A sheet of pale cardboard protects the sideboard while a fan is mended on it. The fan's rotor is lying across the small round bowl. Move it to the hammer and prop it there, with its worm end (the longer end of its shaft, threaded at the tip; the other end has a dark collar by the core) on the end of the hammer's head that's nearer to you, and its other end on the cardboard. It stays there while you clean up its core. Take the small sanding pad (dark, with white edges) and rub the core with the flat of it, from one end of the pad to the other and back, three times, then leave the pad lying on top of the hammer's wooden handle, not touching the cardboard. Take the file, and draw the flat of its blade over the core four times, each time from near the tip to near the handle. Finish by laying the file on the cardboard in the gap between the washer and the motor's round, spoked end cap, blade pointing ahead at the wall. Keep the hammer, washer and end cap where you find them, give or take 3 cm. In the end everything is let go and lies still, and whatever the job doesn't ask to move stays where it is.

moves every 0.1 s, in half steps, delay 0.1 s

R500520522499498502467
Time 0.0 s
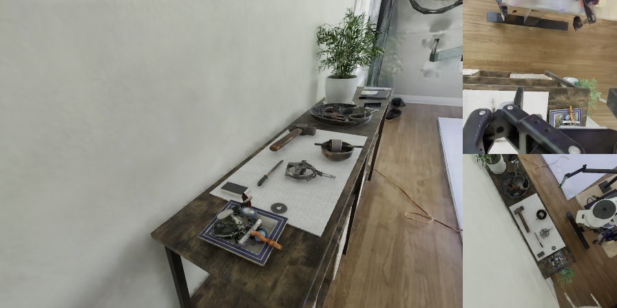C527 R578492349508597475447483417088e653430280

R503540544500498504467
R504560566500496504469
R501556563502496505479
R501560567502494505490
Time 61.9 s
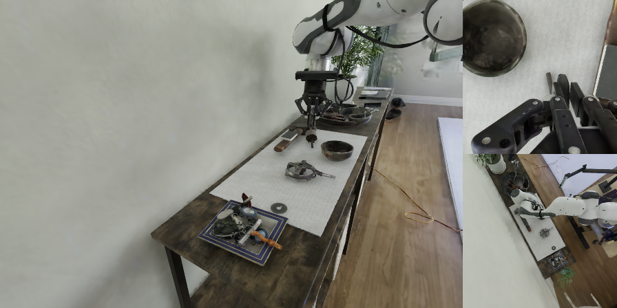C527 R567583458489596473409501542015e603493362

R497500496
hold
hold
hold
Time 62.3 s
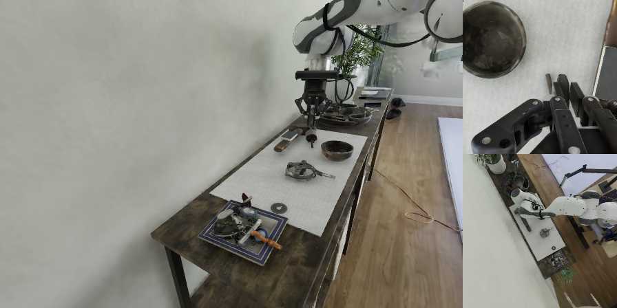C527 R566583457488595473410501543015e603492361

hold
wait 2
R493494472504488500490
R487490445508478497490
R480482417512472494490
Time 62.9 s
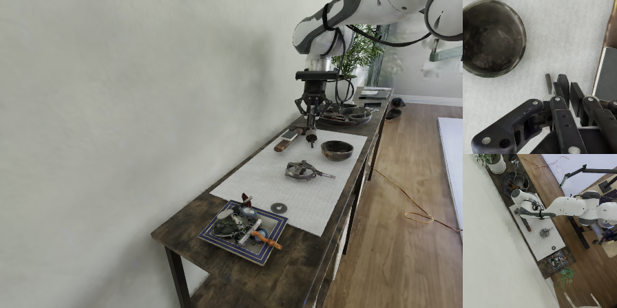C527 R565583455490596475407500536015e600486358

R477478396510466494490
R482476385509464495490
R492480392508466497490
R499488395505464498490
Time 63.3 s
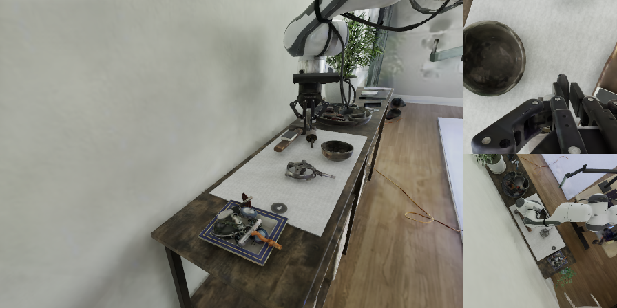C527 R559581443496598478402501520015e594474350

R502494399503462499490
R504496418502466501490
R501496420502466501490
R495496422504462502490
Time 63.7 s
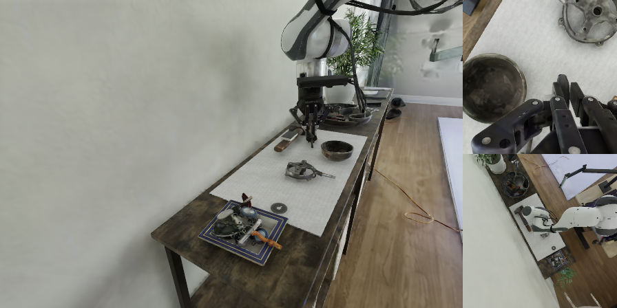C527 R557582427502598478400502498015e592462340

R494496435504468502490
R489494430504466502490
R487494430503464504490
R490494442503468504490
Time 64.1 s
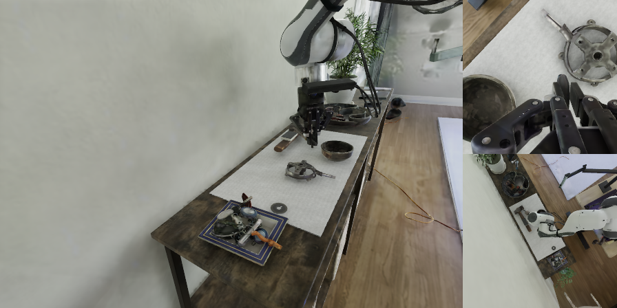C527 R554583415506598479402502480015e591457334

R487494438503466504490
R487494436504464502490
R488494446504468502490
R486494442504468502490
